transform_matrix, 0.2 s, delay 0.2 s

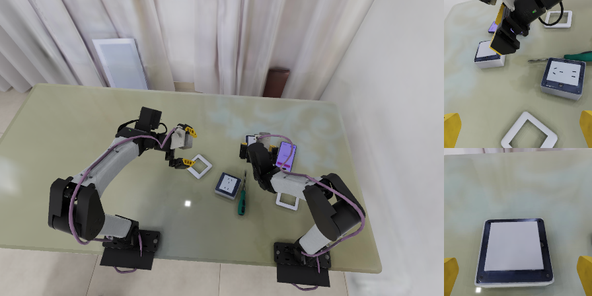R 391 -136 87, 87 -1 -49, -1 -100 0, 94. L 295 114 193, 15 -85 -51, -98 -6 -19, 94. Camera -104 -5 914, 50 2 -87, 8 -100 3
right matrix: 0.487 -0.006 0.873 0.391 -0.002 -1.000 -0.006 -0.136 0.873 0.002 -0.487 0.087; gripper: 0.094
left matrix: -0.131 -0.980 0.152 0.295 -0.524 -0.061 -0.850 0.114 0.842 -0.191 -0.505 0.193; gripper: 0.094

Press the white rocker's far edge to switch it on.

right matrix: 0.486 -0.015 0.874 0.381 -0.013 -1.000 -0.010 -0.137 0.874 -0.007 -0.486 0.108
left matrix: -0.130 -0.980 0.152 0.295 -0.526 -0.062 -0.848 0.114 0.840 -0.191 -0.507 0.193
